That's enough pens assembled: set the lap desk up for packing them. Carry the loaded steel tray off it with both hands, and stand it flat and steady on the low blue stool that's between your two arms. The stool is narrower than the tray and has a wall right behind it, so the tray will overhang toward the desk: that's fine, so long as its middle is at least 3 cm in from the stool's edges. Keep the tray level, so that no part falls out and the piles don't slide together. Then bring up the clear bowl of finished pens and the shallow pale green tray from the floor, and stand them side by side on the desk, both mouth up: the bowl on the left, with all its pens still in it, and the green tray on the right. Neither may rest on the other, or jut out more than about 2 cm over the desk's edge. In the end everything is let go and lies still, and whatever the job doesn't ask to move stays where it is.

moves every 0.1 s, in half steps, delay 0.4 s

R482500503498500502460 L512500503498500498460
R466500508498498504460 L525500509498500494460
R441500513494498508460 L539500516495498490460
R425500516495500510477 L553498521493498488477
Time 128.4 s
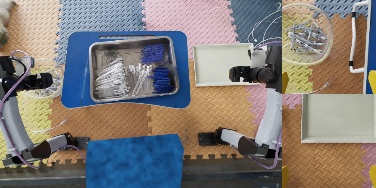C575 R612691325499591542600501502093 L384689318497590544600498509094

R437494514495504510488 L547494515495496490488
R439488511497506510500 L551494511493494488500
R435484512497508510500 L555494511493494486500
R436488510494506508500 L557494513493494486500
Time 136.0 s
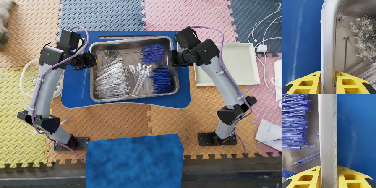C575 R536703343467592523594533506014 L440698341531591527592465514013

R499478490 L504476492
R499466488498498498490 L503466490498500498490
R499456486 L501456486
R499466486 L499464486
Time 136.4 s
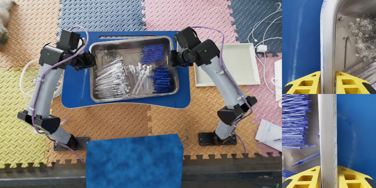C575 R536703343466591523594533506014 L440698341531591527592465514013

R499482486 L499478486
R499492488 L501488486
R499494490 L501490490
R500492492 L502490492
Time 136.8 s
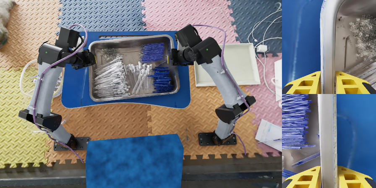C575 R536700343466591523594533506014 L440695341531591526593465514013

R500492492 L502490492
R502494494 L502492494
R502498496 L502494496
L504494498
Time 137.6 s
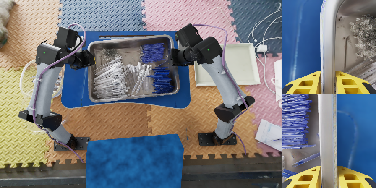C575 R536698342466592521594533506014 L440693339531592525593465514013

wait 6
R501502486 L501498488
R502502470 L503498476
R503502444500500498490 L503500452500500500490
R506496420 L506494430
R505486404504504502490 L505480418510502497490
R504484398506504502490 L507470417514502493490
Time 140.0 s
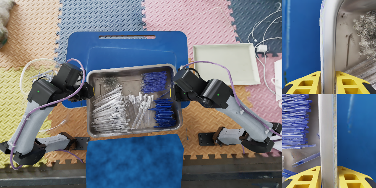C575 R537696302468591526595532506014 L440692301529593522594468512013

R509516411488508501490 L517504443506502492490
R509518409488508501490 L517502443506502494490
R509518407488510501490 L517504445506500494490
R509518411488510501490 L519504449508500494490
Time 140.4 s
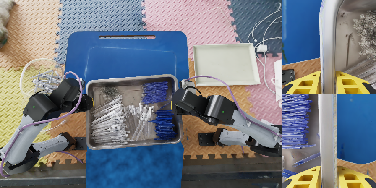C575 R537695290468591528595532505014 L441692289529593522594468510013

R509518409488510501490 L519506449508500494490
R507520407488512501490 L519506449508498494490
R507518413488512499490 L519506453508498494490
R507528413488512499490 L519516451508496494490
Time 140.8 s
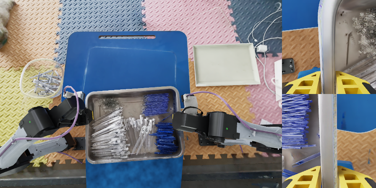C575 R538695276468590529595532505014 L441692276530593520594468507013

R505536416488512497490 L517524451508496494490
R504538422488512497490 L518528457510496493490
R502560436490512497490 L516548471510496493490
R503578448490512497490 L517568483512494493490
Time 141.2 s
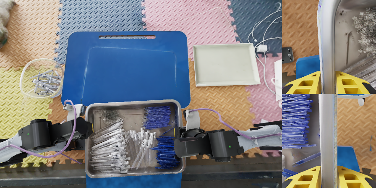C575 R539696262467590529594533504014 L442692264530594518595468505013

R502582460492510496490 L516570493512494493490
R503584474490510499490 L520574503512494491490
R507588486488508499490 L523578515511494489490
R508586492488508499490 L525576519511494489490
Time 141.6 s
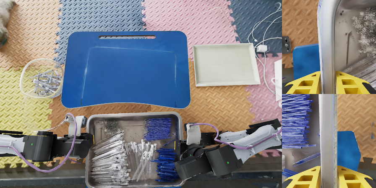C575 R539700250468590528594533503014 L443697253531594517595468505013

R508580492486508499490 L523568521511494487490
R508568492486508499490 L521558521509494487490
R508562492486508499490 L521550521509494487490
R508552492486508499490 L521540519509496487490
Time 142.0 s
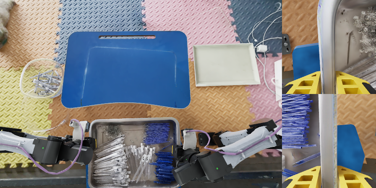C575 R538713247468590529595532502014 L442710250529594516595470504013

R508544492486508499490 L521532519509496487490
R508538492486508499490 L521528519509496487490
R510536491486508499490 L521524519509496487490
R510534491486508499490 L521522519509496487490
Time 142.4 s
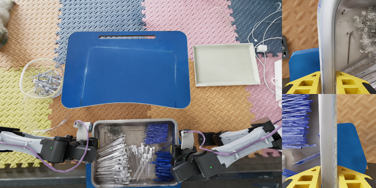C575 R539722247469590529595532502014 L442720250529594516595470504013

R510528491486508499490 L521516519509496487490
R510528493486508499490 L521516519509496487490
R510530495486508499490 L521520521509496487490
R510530495488508499490 L523520521511496487490
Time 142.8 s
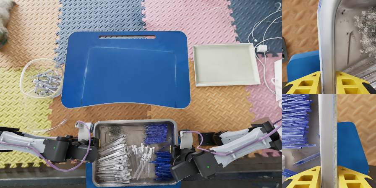C575 R538727247469590529595532502014 L442724250529594516595470504013

R512526497490508497490 L523516521511496489490
R512522499492508496490 L521514523511496489490
R512520501492506496490 L521512523511496489490
R512520501492506496490 L521512523511496489490
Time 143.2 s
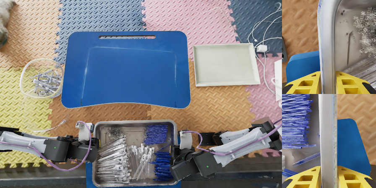C575 R538729246468591527594533501014 L442726250530594515595469504013

R512520501492506496490 L521512523511496489490
R510520501494506496490 L521508521511496489490
R510516503496504496490 L519502519512496491490
R508510506 L517498517512496491490
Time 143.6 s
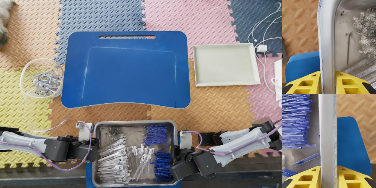C575 R538729246468591526594533501014 L442726250530594515595469504013

R508508506 L515496515510496493490
R506506504 L513496513508496494490
R504506502 L513496509506496496490
R504504500 L511496509506498496490
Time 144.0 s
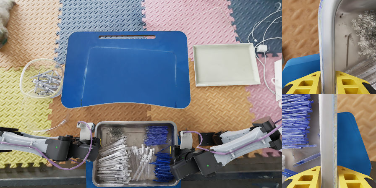C575 R539731245468592524594534498014 L443728251531594516595468504013

R504504500 L510496507506498496490
R504504500 L510496507504498496490
R504504500 L510496507504498496490
R504504500 L510496507504498496490
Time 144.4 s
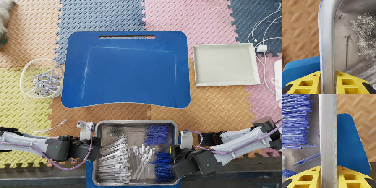C575 R539731245468592524594534498014 L443728252532593518594467504013

R504504500 L510496507504498496490
R504504500 L510496505504498496490
R504504500 L510496505504498496490
R504504500 L510496505504498496490
R504504500 L510496505504498496490
R504504500500500496519 L510496505504498496520
R504504500500500496519 L510496505504498496520
R500500500500502500515 L506498504502498498516
R494488500499506510500 L488508493496504508500
R492486500499508512500 L481510487495506512500
R492486500499508512500 L481512487493506512500
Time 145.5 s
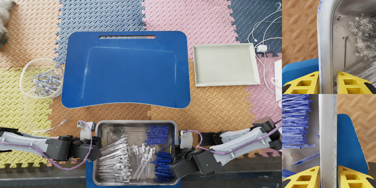C575 R540732246471593524595530499024 L445727253535591521593463505023

R492486502499508510500 L481510487495506512500
R492488502499506510500 L481510487495506510500
R492490502500504508500 L481508489495504510500
R492494500500502506500 L482508493497502510500
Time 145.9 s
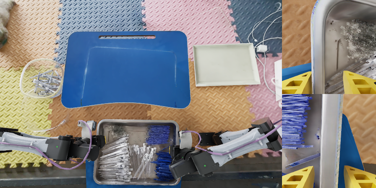C575 R541733245473593524596527501031 L447726254538589524591459506032

R492496500 L482508497499502510500
R492498500 L486504499498502508500
R494498498 L490502499
R494498496 L494500500
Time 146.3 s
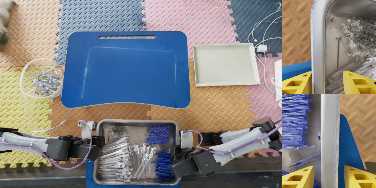C575 R541732246471593524595530498031 L446726253538590521592460506032

R494498496
R494498498
R496498498 L502498502
L504496500
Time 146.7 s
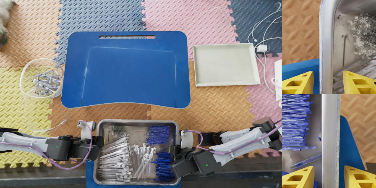C575 R541732246471592525595530498031 L445727253535592520593464506032

L504496500
L504496500
L504496500
L504496500
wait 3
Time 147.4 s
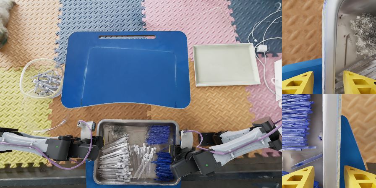C575 R540732246471592525595531497031 L444727253534592520593464505032

R502488496500500500492 L496486496
R506476492500500500492 L490472495
R509466489 L483458491
R518460491 L475456489
R520454503 L469454514504492506500
R523450517 L466448540506488508500
R527452545502506500500 L465454556509488510500
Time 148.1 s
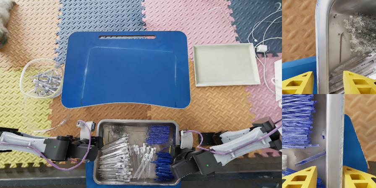C575 R540729245470592524595532497024 L445723252537591519592462504032

R532452568500508502500 L463462562509490514500
R536470564504506498500 L470482540507498514500
R544480564504502494500 L470486536505502514500
R546486564504498492500 L472484536505504514500
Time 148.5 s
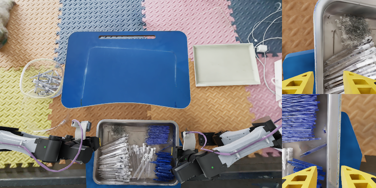C575 R541722244468592523594534497024 L442713255537590521592460508032

R552488573504502492500 L468476546505500512500
R558490573502502492500 L468474546505502510500
R563500561501498490500 L466476542505504510500
R563508553501498490500 L466478538505506512500
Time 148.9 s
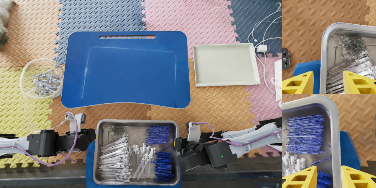C575 R543717255464590525591539490024 L438708262532591526593464510032

R563514545499500488500 L468478536505508512500
R562516541499502490500 L468478536503508510500
R558518537500504492500 L468480538503506510500
R558520533498506494500 L470480536505508510500
